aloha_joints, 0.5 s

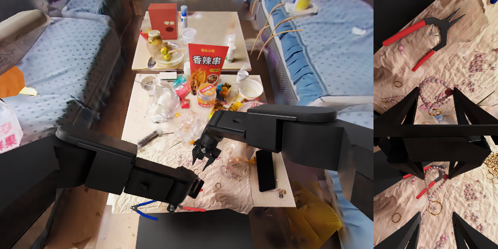R joints -45 6 95 -44 42 53 -56, 407 -15 114, -61 38 -70, 53 85 -1, 43. L joints 39 -13 -114 89 -98 -57 31, 339 27 96, 9 -6 -99, 54 84 0, 48. Torso joints 60. Base. Camera 216 27 771, 50 1 -87, 0 -100 -1
[0.689, -0.234, -1.992, 1.547, -1.707, -0.989, 0.537, 0.48, -0.790, 0.096, 1.657, -0.765, 0.734, 0.927, -0.978, 0.43, 0.060, 0.000, 0.000, 0.000]

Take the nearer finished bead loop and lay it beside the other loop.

[0.689, -0.234, -1.992, 1.547, -1.707, -0.989, 0.537, 0.37, -0.764, 0.093, 1.640, -0.755, 0.734, 0.916, -0.932, 0.44, 0.060, 0.000, 0.000, 0.000]
